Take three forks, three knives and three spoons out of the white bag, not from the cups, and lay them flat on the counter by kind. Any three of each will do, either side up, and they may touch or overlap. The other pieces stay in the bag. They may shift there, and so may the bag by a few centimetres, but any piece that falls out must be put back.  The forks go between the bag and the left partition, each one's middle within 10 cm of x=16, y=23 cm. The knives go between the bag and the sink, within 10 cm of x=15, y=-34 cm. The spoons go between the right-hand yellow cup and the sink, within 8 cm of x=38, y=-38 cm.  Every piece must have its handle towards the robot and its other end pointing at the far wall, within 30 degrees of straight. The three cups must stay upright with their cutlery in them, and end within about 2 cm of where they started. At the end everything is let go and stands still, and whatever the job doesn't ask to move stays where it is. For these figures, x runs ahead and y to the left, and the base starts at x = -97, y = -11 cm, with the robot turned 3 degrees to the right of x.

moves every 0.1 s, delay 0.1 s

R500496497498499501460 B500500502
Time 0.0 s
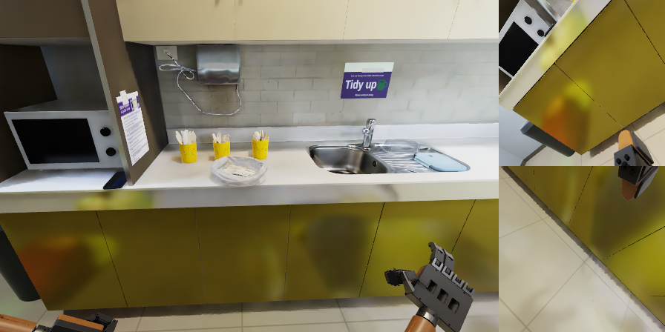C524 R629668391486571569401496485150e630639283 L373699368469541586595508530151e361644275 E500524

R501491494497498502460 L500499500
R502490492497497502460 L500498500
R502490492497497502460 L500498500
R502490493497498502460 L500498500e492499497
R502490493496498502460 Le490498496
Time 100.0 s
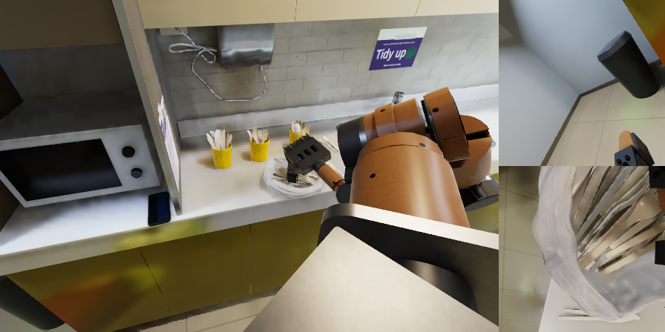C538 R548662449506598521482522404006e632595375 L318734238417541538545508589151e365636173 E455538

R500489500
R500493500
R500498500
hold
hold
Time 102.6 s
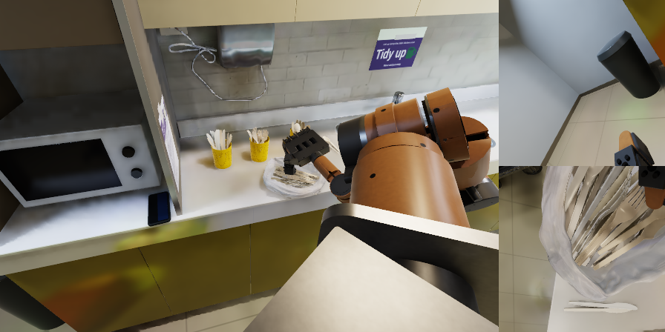C538 R547656450507598517473518405055e631597375 L318734238417541538545508589151e365636173 E455538

R500505488498504501500
R500505488497504501500
R500504489497504502500
R500504489498504501500
R500505489498504501500
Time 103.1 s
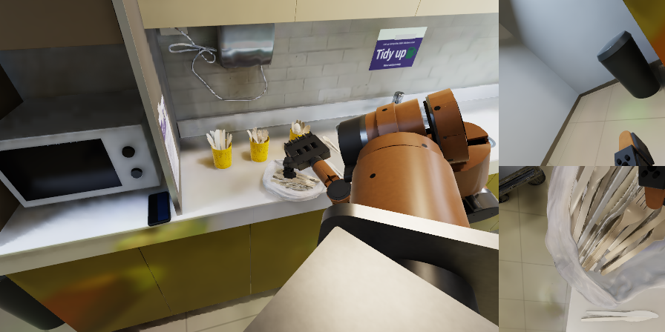C538 R547658445506599512466514407055e630602370 L318734238417541538545508589151e365636173 E455538

R500504489498504501500
R500503493
R499503494499502501500
R500503493499503501500
R500503493498502501500
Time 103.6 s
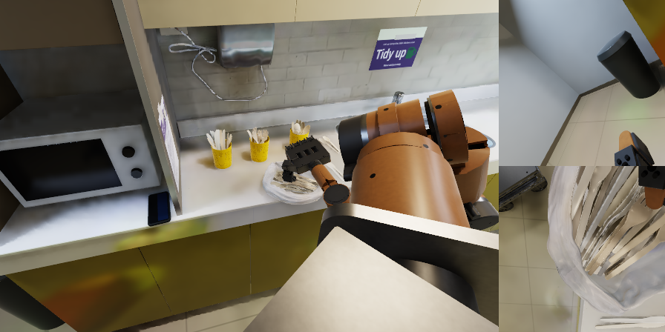C538 R547660440506599510460511409055e628606367 L318734238417541538545508589151e365636173 E455538

R500504496
R500506499
R500506500
R500505500
R500504499
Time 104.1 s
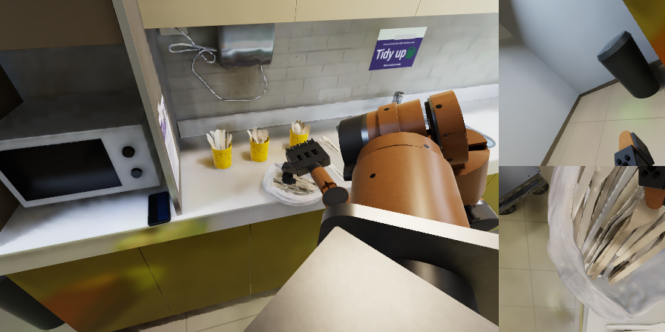C538 R547662439505600508459510409055e627608365 L318734238417541538545508589151e365636173 E455538

R500504499
R500504500
R500503500
R500503500
R500503500
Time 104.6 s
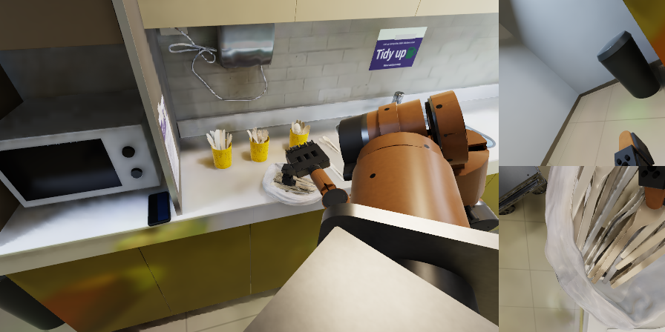C538 R547664439505600508459510409055e626608365 L318734238417541538545508589151e365636173 E455538

R500502499
R500502499
R500502500503499498493
R499502500505498497493
R499502500505497498493
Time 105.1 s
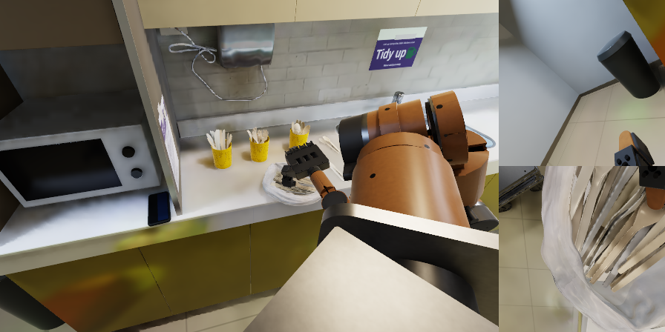C538 R547665439507599511460513409048e626609365 L318734238417541538545508589151e365636173 E455538

R499502500506496498494
R500502501507495497492
R499502501507494497494
R500502501504494498486
R500502501502494499488
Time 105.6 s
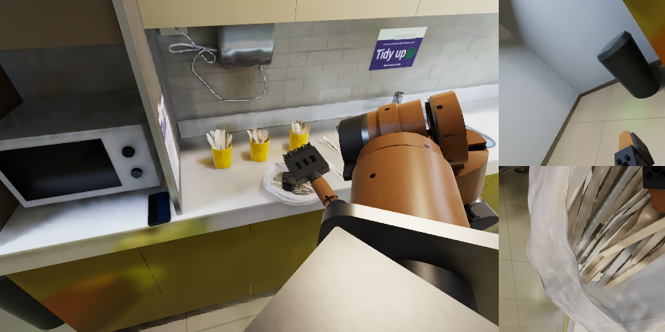C538 R546665439508597523469525408028e626608367 L318734238417541538545508589151e365636173 E455538

R500501502501494499500
R500501502501493499500
R500501502502493499500
R500502502502494499500
R500501501501497499500
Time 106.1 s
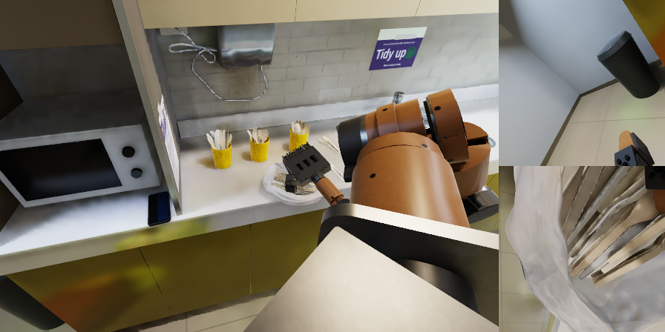C538 R546666440506596527481528406022e629603371 L318734238417541538545508589151e365636173 E455538

hold
hold
hold
R500501500499500500492
R500500500499500500492
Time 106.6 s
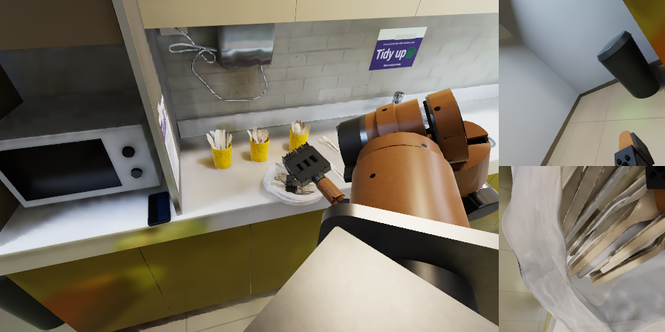C538 R546666440507596527482528406019e629602372 L318734238417541538545508589151e365636173 E455538

hold
hold
hold
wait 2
R500500500500500500494
R500500500500500500494
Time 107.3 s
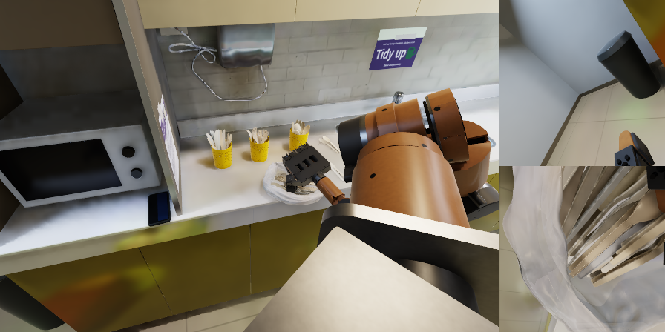C538 R546666440507596527482527405009e629601372 L318734238417541538545508589151e365636173 E455538

hold
hold
hold
hold
hold
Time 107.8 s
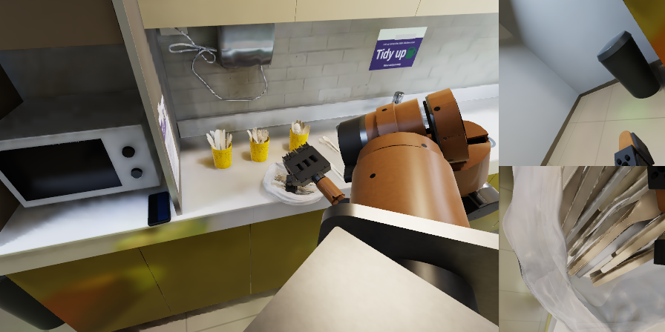C538 R546666440507596527482527405005e629601372 L318734238417541538545508589151e365636173 E455538

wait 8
R501500504
R502500507
R502500505
R501500505
R501500506
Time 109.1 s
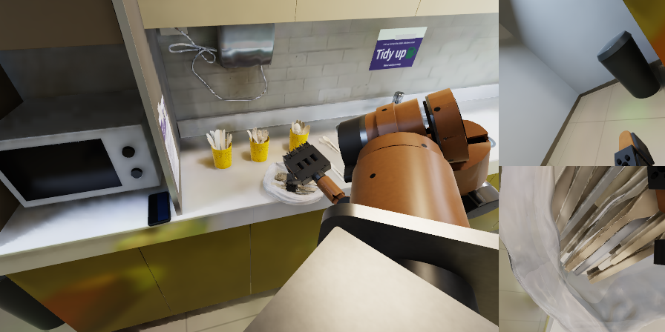C538 R547666442507596527482527405005e629601373 L318734238417541538545508589151e365636173 E455538

R502500506
R501500504
R501500504
R501500505
R501500505
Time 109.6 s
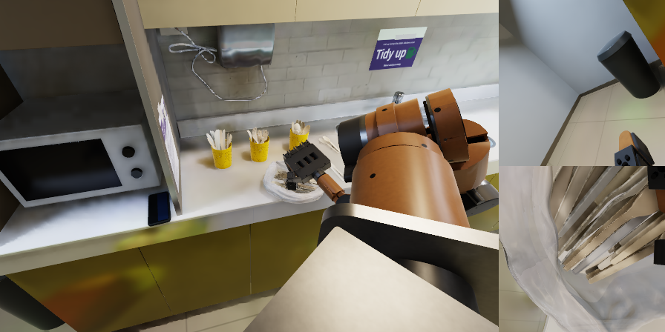C538 R547666445507596527482527405005e629600374 L318734238417541538545508589151e365636173 E455538

R501500504
R501500503
R500498502
R500497502
R500497501
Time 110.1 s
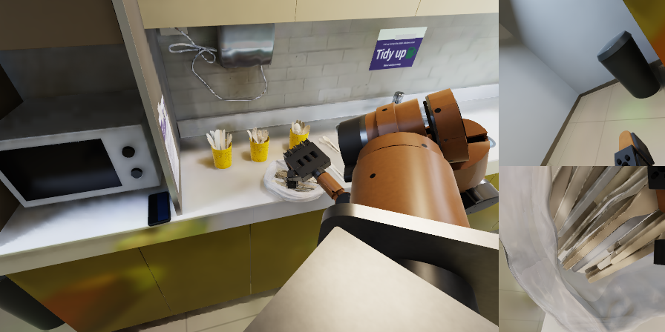C538 R548666447507596527482527405005e629599375 L318734238417541538545508589151e365636173 E455538

R500496500
R500494500
R500492500
R500495500
hold
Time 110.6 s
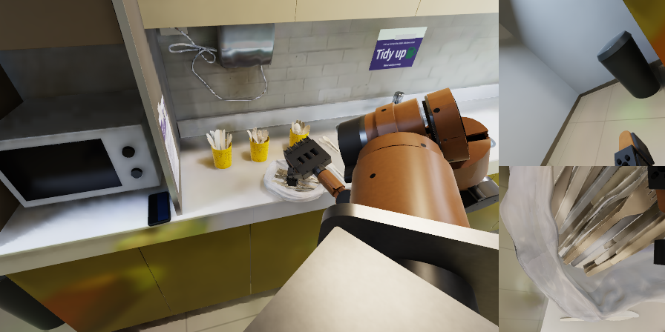C538 R548663447507596527482527405005e630598375 L318734238417541538545508589151e365636173 E455538

hold
hold
R500497500
R500494500
R500492500
R500491500
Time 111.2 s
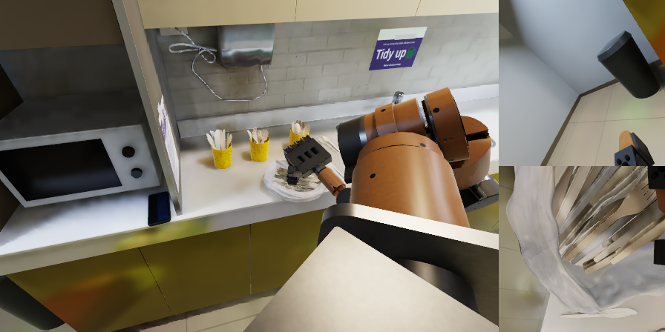C538 R548661447507596527482527405005e631596376 L318734238417541538545508589151e365636173 E455538

R500490500
R500490500
R500490500
R500490500
R500494500
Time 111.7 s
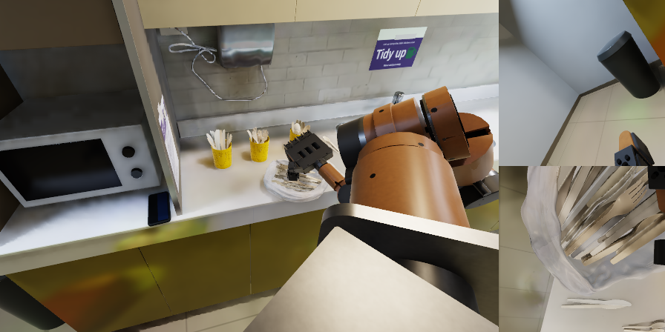C538 R548656447507596527482527405005e632593376 L318734238417541538545508589151e365636173 E455538

hold
hold
hold
R501488497e504492500
R502464493e511478500
R502460492e512475500
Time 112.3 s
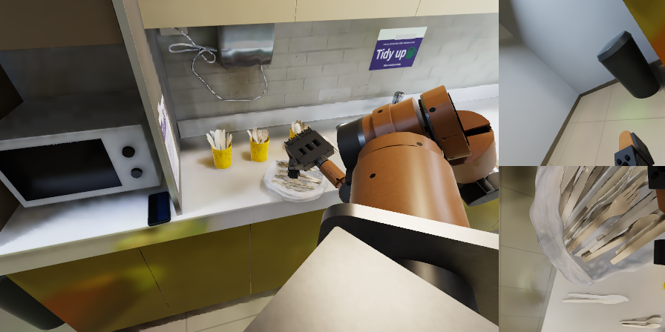C538 R548650446507596527482528405005e633591376 L318734238417541538545508589151e365636173 E455538

R501481496e505487500
R500497499
hold
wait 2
R500499501501501500500e499503499
R499497504502504502500e497513496
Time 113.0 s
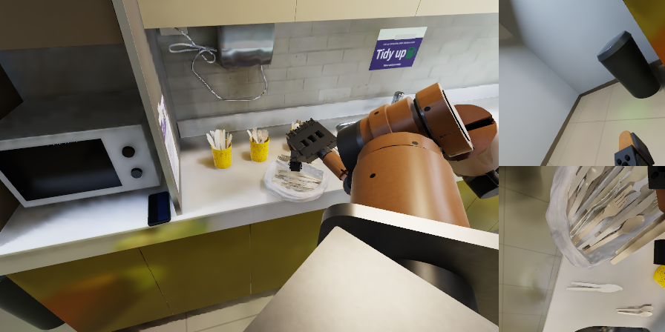C538 R548643445507596527482528406005e635587376 L318734238417541538545508589151e365636173 E455538

R497495507504507504500e493526491
R494494509505510505500e486539487
R491495508504513506500e478549485
R488497505503515507500e468556483
R483500500502516508500e457559482
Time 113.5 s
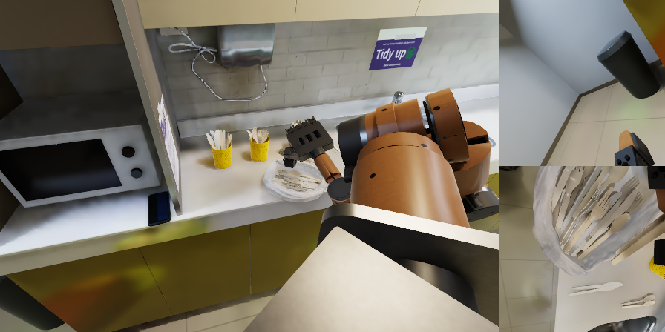C538 R546640448506594533464533413005e627604370 L318734238417541538545508589151e365636173 E455538

R476502494499517508500e445559482
R468503488496516508500e435555482
R459503481493513509500e428547481
R453502474491511508500e423537481
R449499469490509507500e421527482
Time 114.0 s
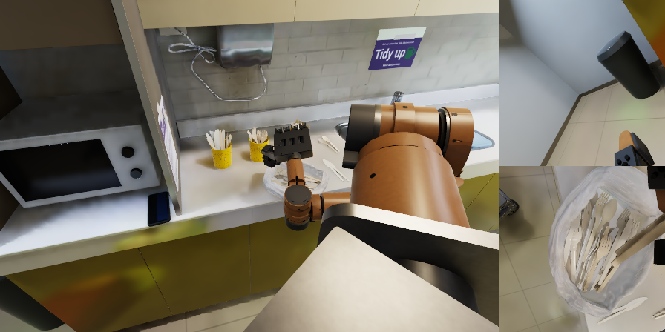C538 R531642443503597526437522426005e597630360 L318734238417541538545508589151e365636173 E455538

R446494466489505506500e423517483
R447490466489502505500e430508483
R453488467491501504500e438501485
R461487470492500503500e450497487
R470488477494499503500e464496490
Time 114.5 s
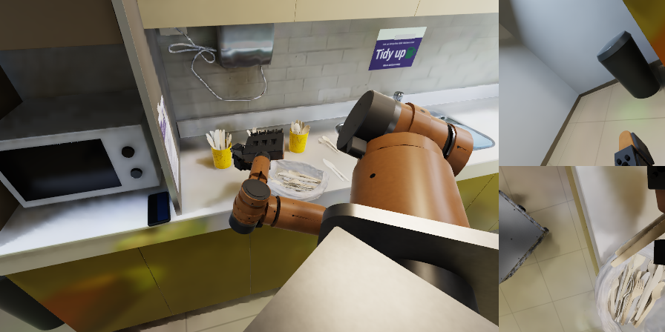C538 R506638425497600508430503428005e561637352 L318734238417541538545508589151e365636173 E455538

R482492486497499502500e480497494
R493497495e493499497
R498499499
hold
hold
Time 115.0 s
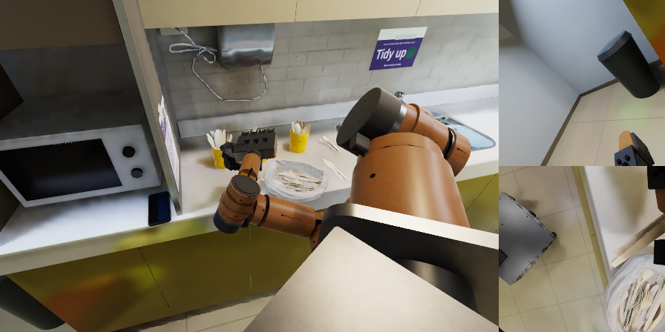C538 R500635421495600504431499428005e552636350 L318734238417541538545508589151e365636173 E455538

hold
R497502500499500500500e498500501
R487507500498499502500e493498503
R474513500497499503500e487496507
R464519501495500504500e479494510
R459522502494501505500e475491512
R459524503493503505500e472489514
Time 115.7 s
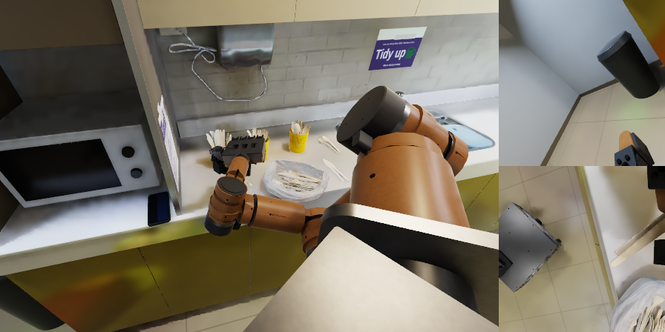C538 R487643421489599497432490428005e545634353 L318734238417541538545508589151e365636173 E455538

R460525505493505505500e470486515
R465523508493507506500e469484515
R471521510494509505500e470482515
R478518511494511504500e471480514
R485513512495512504500e473480512
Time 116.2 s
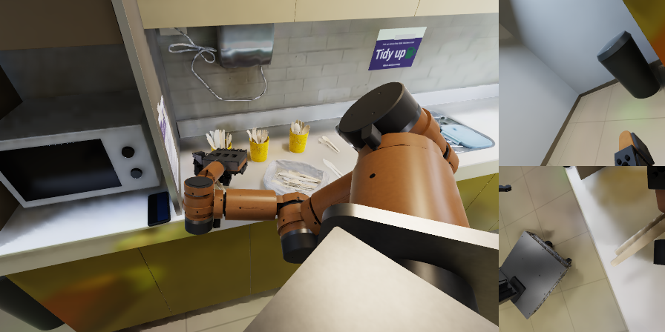C538 R469656424477596486425473440005e530626360 L318734238417541538545508589151e365636173 E455538

R491510513497512504500e477481510
R496507511498511503500e482483509
R498503508498509502500e486486506
R499500505499505501500e491491503
Re497497501
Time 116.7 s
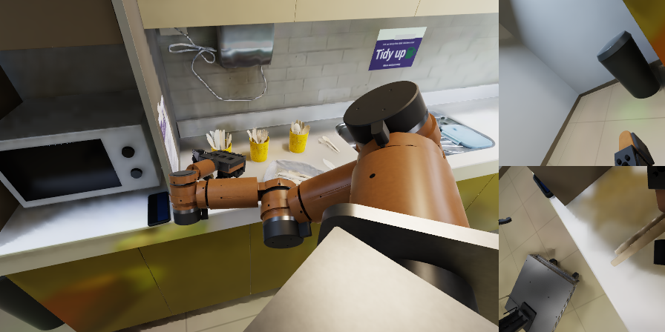C538 R465661430468594486417466457005e520618365 L318734238417541538545508589151e365636173 E455538

hold
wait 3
R500504500
R500508501
R500509500
R500509500
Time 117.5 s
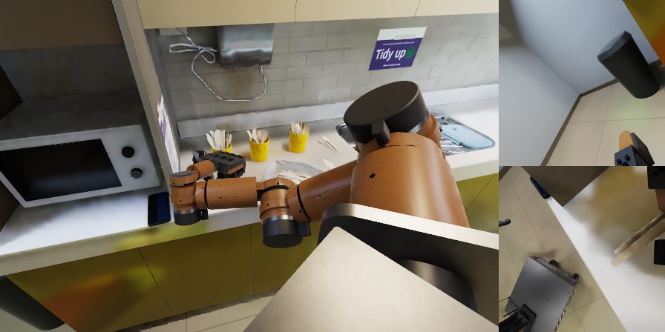C538 R465663430468594487416465457005e520618365 L318734238417541538545508589151e365636173 E455538

R500509500
R501509500
R501508499e501498505
R500507499e500497506
R500503502
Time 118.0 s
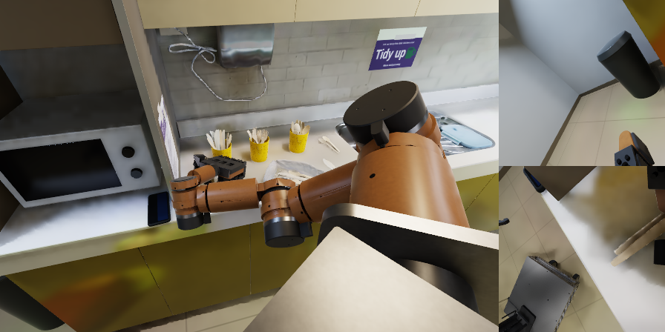C538 R465667430468594486416465458005e520618365 L318734238417541538545508589151e365636173 E455538

R500502501
R500500500500500499536
R500498500500500499536
R500497500500500500512
R500500500
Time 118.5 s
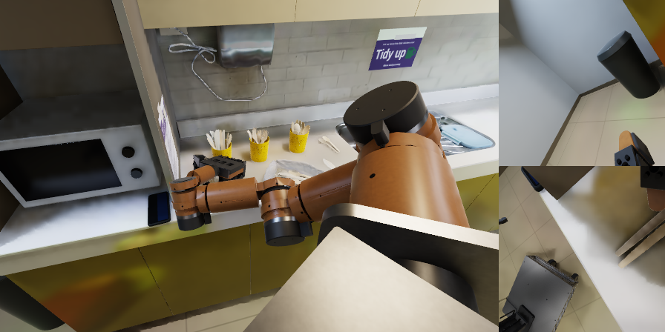C538 R465667430469594487416466457039e520617366 L318734238417541538545508589151e365636173 E455538

hold
hold
hold
R500497500
R500495500
R500494500
